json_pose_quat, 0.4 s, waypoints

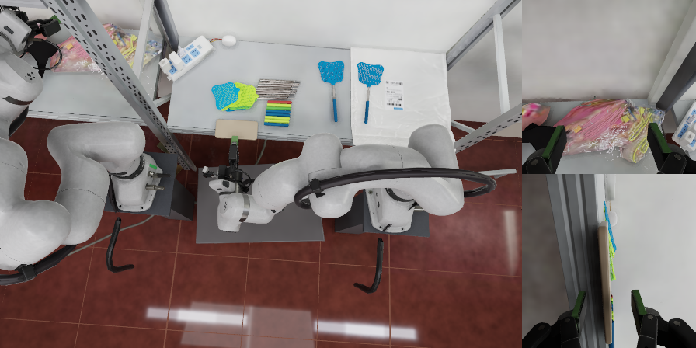R 147 122 9, 100 3 -1, 1 -1 100, 55. L 352 684 387, 84 -1 -55, 0 -100 1, 91. Camera -275 4 1257, 23 1 -97, 8 -100 1
{"right": {"position": [0.147, 0.122, 0.009], "rotation": [0.489, 0.498, 0.507, 0.506], "gripper": 0.055}, "left": {"position": [0.352, 0.684, 0.387], "rotation": [0.004, 0.879, 0.000, 0.477], "gripper": 0.091}}

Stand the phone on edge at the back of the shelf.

{"right": {"position": [0.160, 0.122, 0.007], "rotation": [0.506, 0.490, 0.493, 0.512]}}
